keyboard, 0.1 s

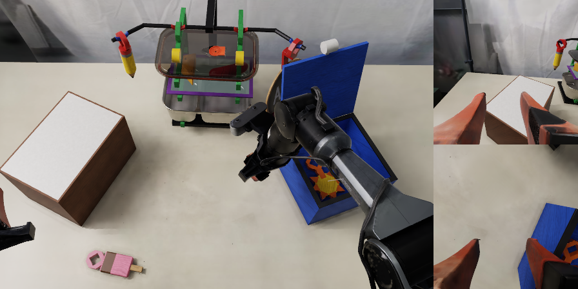R 104 702 358, -12 99 10, 77 3 63, 56. L -349 526 214, -19 17 97, 98 3 18, 39. Camera 849, 0 86 50, 100 0 0

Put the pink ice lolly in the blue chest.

R> a9 f2 s3 q1
